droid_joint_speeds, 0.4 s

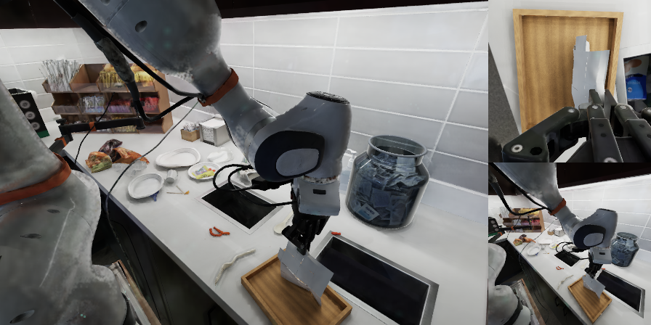R joints -25 -8 3 -151 3 143 73, 393 -157 138, 0 2 -100, 99 -14 -1, 9. Camera 35 -351 579, 59 64 -49, 72 -69 -2

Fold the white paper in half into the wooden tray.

[-0.01, 0.04, -0.03, -0.24, 0.00, 0.28, -0.05, 1.00]
